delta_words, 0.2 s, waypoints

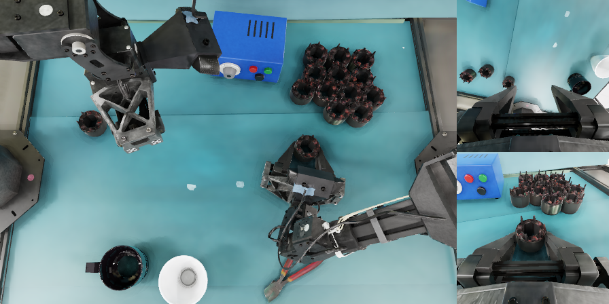R 157 661 195, 22 29 93, 97 -1 -23, 44. L -125 455 189, 1 100 1, 34 0 -94, 63. Camera 677, 0 96 28, 100 0 0

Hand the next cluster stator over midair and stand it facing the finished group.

R down 1 tipaway 0 close 24 L right 0 open 1
